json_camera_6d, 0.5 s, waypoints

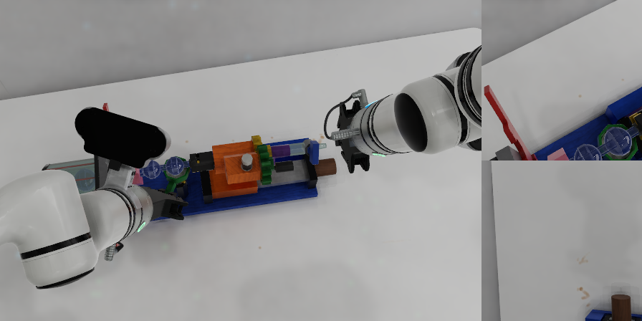R 139 -28 735, -7 4 100, 14 99 -3, 0. L -106 52 760, 15 -2 99, 95 29 -14, 8. Camera 785, 0 -46 -89
{"right": {"position": [0.139, -0.028, 0.735], "rotation": [0.988, -0.135, 0.072, 0.137, 0.990, -0.026], "gripper": 0.000}, "left": {"position": [-0.106, 0.052, 0.760], "rotation": [0.283, -0.957, -0.062, 0.947, 0.289, -0.138], "gripper": 0.008}}

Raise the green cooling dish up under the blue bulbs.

{"right": {"position": [0.139, -0.028, 0.735], "rotation": [0.988, -0.136, 0.073, 0.138, 0.990, -0.026], "gripper": 0.000}, "left": {"position": [-0.098, 0.054, 0.739], "rotation": [0.281, -0.957, -0.065, 0.949, 0.288, -0.132], "gripper": 0.023}}
